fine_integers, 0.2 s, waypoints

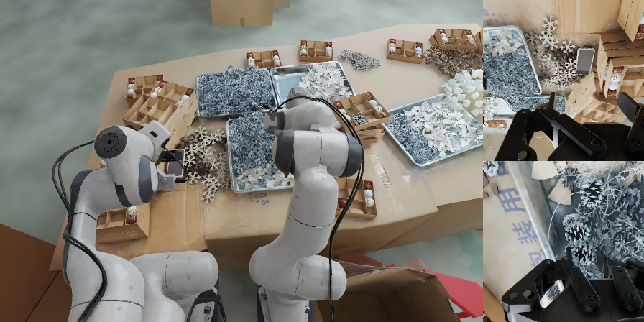R 637 -242 57, 0 0 -100, 23 97 0, 37. L 342 234 388, 46 -1 -89, -3 100 -3, 88. Camera -154 -38 1142, 54 2 -84, 0 -100 -2
63709,-24228,5682,3559,31188,-6,3736,34238,23362,38787,-557,26687,-329,8760

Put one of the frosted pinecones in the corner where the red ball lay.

63397,-24356,5560,3724,31294,0,42,34238,23359,38788,-556,26688,-329,8760
